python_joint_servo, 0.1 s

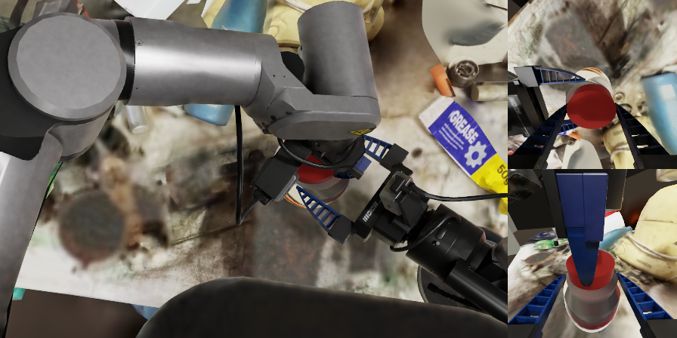R joints -9 -35 35 -70 27 -46 -46, 350 -71 96, 49 86 -14, 87 -49 1, 100. L joints -93 18 -93 -72 -89 -66 46, 360 -49 128, 0 0 -100, 50 87 0, 87. Camera 130 5 928, 23 3 -97, 13 -99 0
right.servo_j([-0.153, -0.616, 0.608, -1.214, 0.475, -0.797, -0.797])
right.gripper.move(0.100)
left.servo_j([-1.626, 0.320, -1.628, -1.249, -1.545, -1.148, 0.811])
left.gripper.move(0.087)

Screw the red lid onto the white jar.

right.gripper.move(0.089)
left.servo_j([-1.618, 0.312, -1.626, -1.234, -1.545, -1.147, 1.013])
left.gripper.move(0.077)
